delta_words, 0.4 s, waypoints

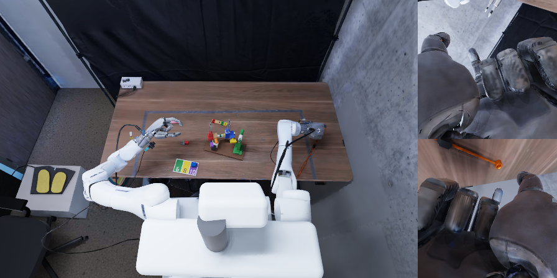R 594 1198 738, 27 79 54, -86 -5 51, 32, tips -53 -144 239, -49 -184 239, -25 -147 137, -3 -149 133, 15 -155 126. L -166 1001 605, 96 22 -17, 20 -12 97, 34, tips -73 145 228, -73 188 228, -35 153 129, -16 156 127, 5 164 120. Camera 1321, -2 88 48, 100 2 0

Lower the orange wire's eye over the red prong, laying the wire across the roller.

R right 19 down 61 near 75 tipnear 8 cw 7 tipleft 1 open 2t500500500i500500500 L right 1 up 1 tipaway 0 open 3t500500500i500500500r500500500
